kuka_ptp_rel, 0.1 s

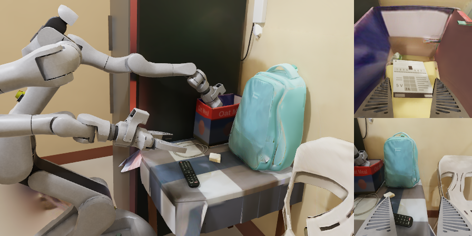R joints -127 3 8 -163 6 -16 7, 347 -252 235, 94 2 -34, 2 -100 0, 119. L joints -14 -8 -1 -25 -11 47 22, 830 186 126, 63 12 -77, 15 -99 -3, 109. Camera 1 -1122 678, 35 87 -34, 93 -37 0

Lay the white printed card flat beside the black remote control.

R: GRIP(118.9)
L: GRIP(69.5)
